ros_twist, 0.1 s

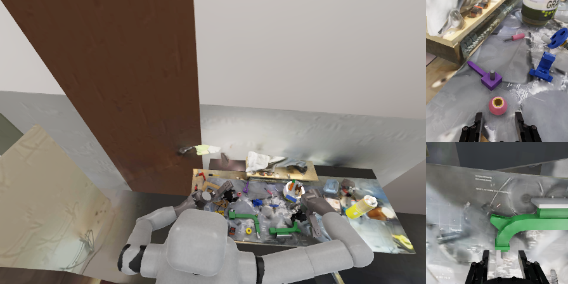R 313 -530 58, -8 0 -100, -11 99 0, 43. L 455 -166 34, 39 -78 -50, -89 -45 1, 47. Camera -102 -39 1193, 65 4 -76, 8 -100 2

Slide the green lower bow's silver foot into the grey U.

right_twist: {linear: {x: -0.001, y: -0.009, z: -0.053}, angular: {x: 0.00, y: 0.00, z: 0.00}}
right_gripper: {position: 0.042}
left_twist: {linear: {x: 0.000, y: 0.000, z: 0.000}, angular: {x: 0.00, y: 0.00, z: 0.00}}
left_gripper: {position: 0.048}
